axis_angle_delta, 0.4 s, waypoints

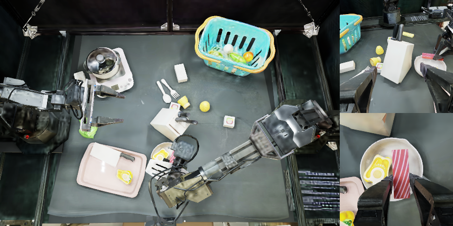R -140 -8 60, 50 -5 -87, -37 -92 -15, 23. L 9 149 189, -2 -97 -22, -100 3 -5, 68. Camera -261 -1 903, 33 0 -94, 0 -100 0

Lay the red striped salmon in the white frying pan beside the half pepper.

right position: 0.4 -0.2 -2.7; rotation: -0.87 -0.49 -0.02 1.0; gripper: 0.0
left position: 0.0 0.0 0.1; rotation: -0.90 -0.36 -0.24 0.2
